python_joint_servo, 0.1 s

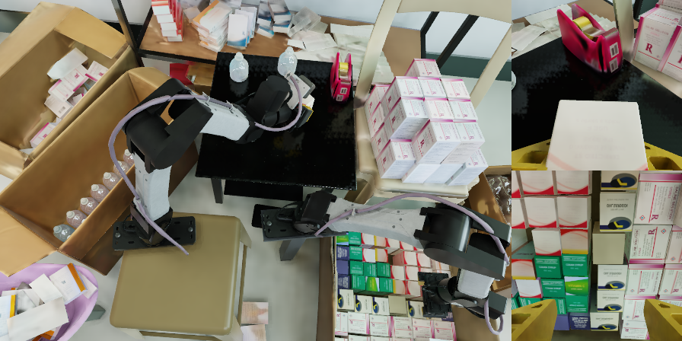R joints -120 143 78 -23 0 -22, -192 -529 152, 0 -3 -100, -99 14 -1, 59. L joints -52 107 52 26 2 -1, 301 -209 400, 51 -71 -48, -80 -60 2, 38. Camera -245 -14 1202, 41 -7 -91, -9 -100 3
right.servo_j([-2.093, 2.502, 1.358, -0.406, -0.006, -0.378])
right.gripper.move(0.059)
left.servo_j([-0.913, 1.869, 0.906, 0.453, 0.034, -0.012])
left.gripper.move(0.038)

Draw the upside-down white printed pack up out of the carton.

right.servo_j([-2.109, 2.633, 1.386, -0.345, 0.007, -0.385])
right.gripper.move(0.060)
left.servo_j([-0.925, 1.908, 0.877, 0.509, 0.004, -0.003])
left.gripper.move(0.033)
